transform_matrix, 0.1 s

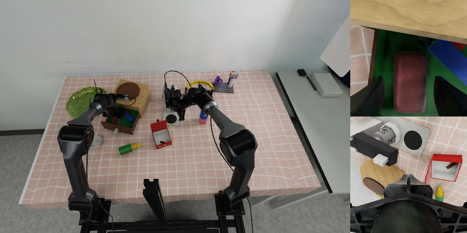R 398 -67 175, 31 41 -86, -92 -9 -38, 0. L 461 248 47, 24 2 -97, -14 -99 -6, 52. Camera -158 -44 950, 55 -3 -83, -6 -100 0
right matrix: 0.227 -0.922 0.313 0.398 -0.910 -0.086 0.406 -0.067 -0.348 -0.377 -0.858 0.175; gripper: 0.000
left matrix: 0.960 -0.144 0.240 0.461 -0.154 -0.988 0.020 0.248 0.234 -0.056 -0.971 0.047; gripper: 0.052

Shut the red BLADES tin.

right matrix: 0.385 -0.898 0.211 0.385 -0.852 -0.258 0.456 -0.032 -0.355 -0.355 -0.865 0.149
left matrix: 0.964 -0.136 0.228 0.450 -0.143 -0.990 0.014 0.249 0.224 -0.046 -0.974 0.075
